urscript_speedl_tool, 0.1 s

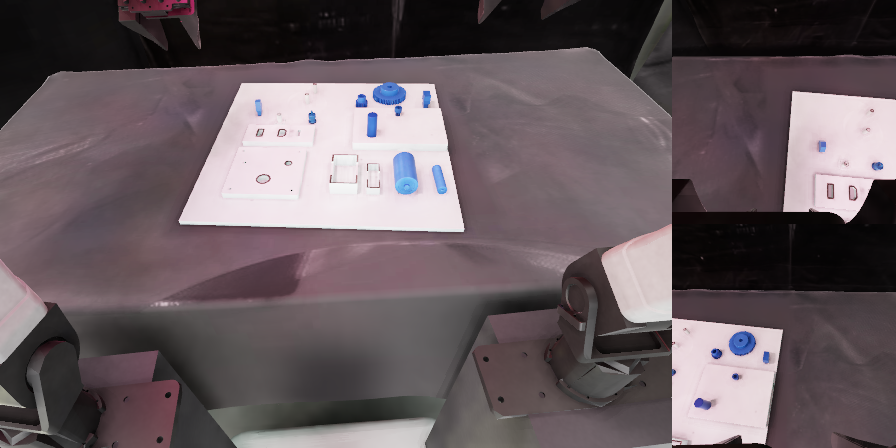R 205 177 496, -7 66 75, 100 0 9, 74. L -219 218 547, -1 76 66, 100 -1 2, 43. Camera 393, -2 73 68, 100 3 0

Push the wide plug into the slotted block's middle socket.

speedl(in_tool([0.000, 0.000, 0.000, 0.00, 0.00, 0.00]), a=5) # right
rq_move(0) # right
speedl(in_tool([0.048, 0.092, 0.106, -0.05, -0.19, 0.04]), a=5) # left
rq_move(142) # left
